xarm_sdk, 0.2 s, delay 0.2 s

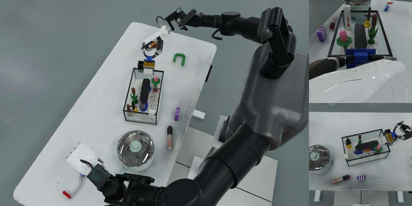R 488 -167 158, -24 88 -40, 96 27 1, 24, tips -30 101 192, -31 160 204, -32 117 142, -51 122 141, -69 129 139. L 473 389 201, 26 -34 -90, 92 -19 34, 46, tips 11 91 200, 12 166 210, 20 115 147, 38 118 146, 56 125 146. Camera 148 525 1002, 21 -46 -86, -91 -41 0
right.set_servo_cartesian([488.1, -166.6, 158.4, 178.7, -66.3, 106.7])
right.set_gripper_position(197)
right.move_thumb(-29.7, 101.3, 191.6)
right.move_index(-30.7, 159.8, 203.9)
right.move_middle(-32.4, 117.3, 141.5)
right.move_ring(-51.4, 122.2, 141.1)
right.move_little(-69.1, 129.3, 139.0)
left.set_servo_cartesian([473.4, 389.2, 200.5, 159.3, 15.5, 72.5])
left.set_gripper_position(380)
left.move_thumb(11.4, 91.0, 199.8)
left.move_index(11.7, 166.0, 210.4)
left.move_middle(20.1, 115.4, 146.9)
left.move_ring(38.4, 117.9, 146.2)
left.move_little(56.4, 125.1, 146.2)

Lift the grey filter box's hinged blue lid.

right.set_servo_cartesian([486.8, -165.9, 157.0, 179.1, -66.8, 106.5])
right.set_gripper_position(362)
right.move_thumb(-29.7, 96.4, 192.0)
right.move_index(-30.8, 164.5, 205.2)
left.set_servo_cartesian([473.3, 389.1, 200.4, 159.4, 15.5, 72.5])
left.set_gripper_position(401)
left.move_thumb(11.4, 91.3, 199.8)
left.move_index(11.7, 165.8, 210.4)
